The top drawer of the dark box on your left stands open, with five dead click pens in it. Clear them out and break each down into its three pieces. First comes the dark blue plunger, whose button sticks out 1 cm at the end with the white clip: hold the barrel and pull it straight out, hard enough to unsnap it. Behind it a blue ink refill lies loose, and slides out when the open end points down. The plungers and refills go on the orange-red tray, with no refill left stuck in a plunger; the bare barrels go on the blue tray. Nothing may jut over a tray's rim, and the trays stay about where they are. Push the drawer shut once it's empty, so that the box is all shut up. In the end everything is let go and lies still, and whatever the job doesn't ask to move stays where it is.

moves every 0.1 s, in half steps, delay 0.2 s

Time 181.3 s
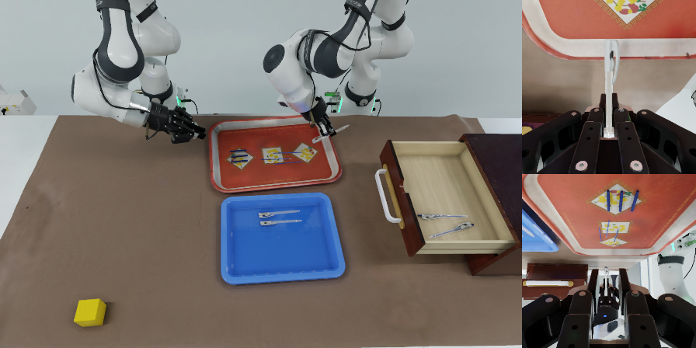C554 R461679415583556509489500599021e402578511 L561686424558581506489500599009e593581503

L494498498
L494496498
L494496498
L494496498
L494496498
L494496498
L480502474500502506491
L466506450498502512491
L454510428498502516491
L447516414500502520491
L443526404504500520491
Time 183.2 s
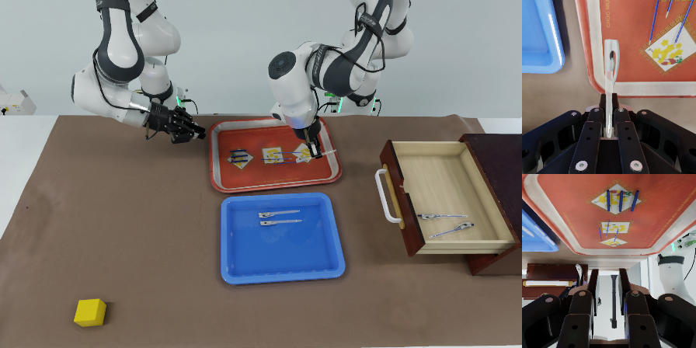C554 R461679415583556509489500599021e402578511 L547689402538593502491502600009e594584486

L459530416502502514491
L457532414504502514491
L455534408502502516491
L449536400502502518491
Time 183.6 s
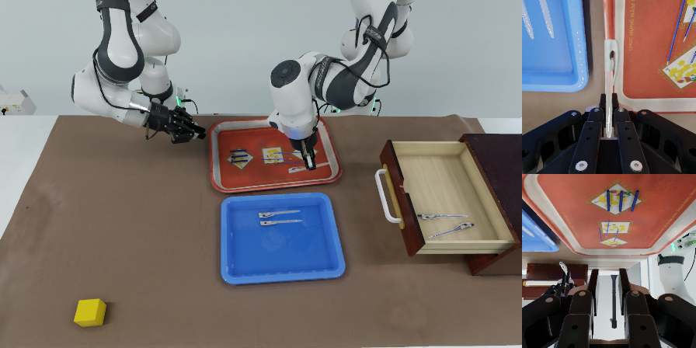C554 R461679415583556509489500599021e402578511 L541690392529596501492502600009e595587478

L459534416502500514491
L457536414504500514491
L453538410502500516491
L447538400502502518491
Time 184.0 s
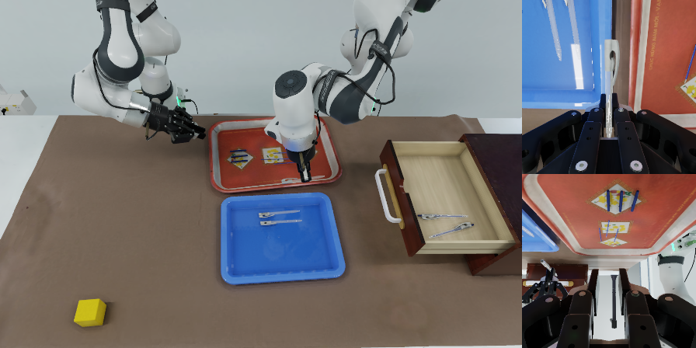C554 R461679415583556509489500599021e402578511 L536692382521598500493501600009e595591470

L457538418502500512491
L457546416502500512491
L451552412502500514491
L451552410502500516491
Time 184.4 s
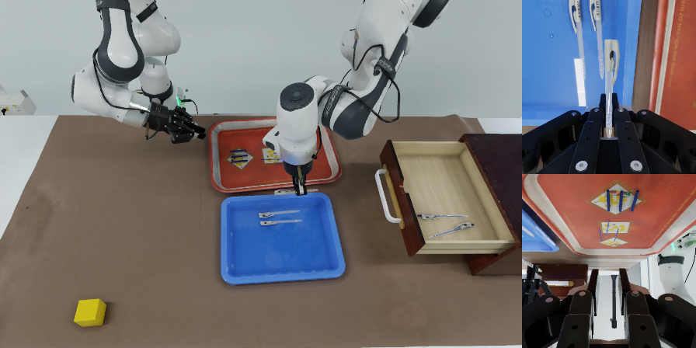C554 R461679415583556509489500599021e402578511 L530693372512599500494501600009e596597462

L457568414502500514491
L464578424502500512491
L470582436502500508491
L476574448
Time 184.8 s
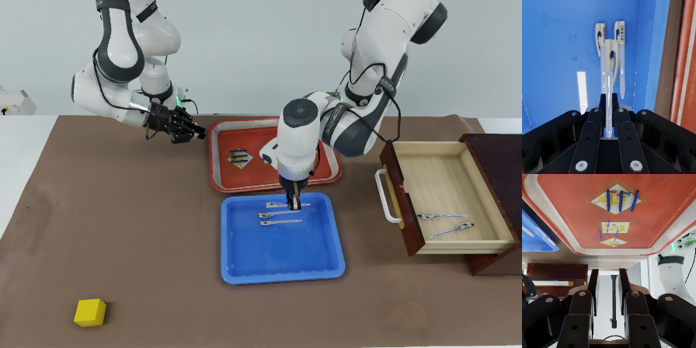C554 R461679415583556509489500599021e402578511 L524697362503600499495501600009e595603455

L484568460
L488560468
L494556474
L496552476
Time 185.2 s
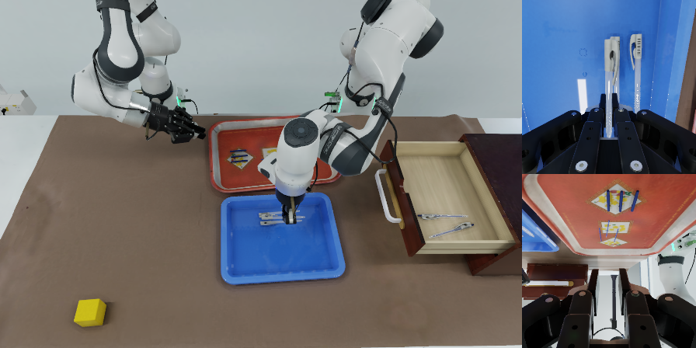C554 R461679415583556509489500599021e402578511 L521705358500600500496500600009e594609449

L498550476
L498550478500496498491
L498552478
L500552480
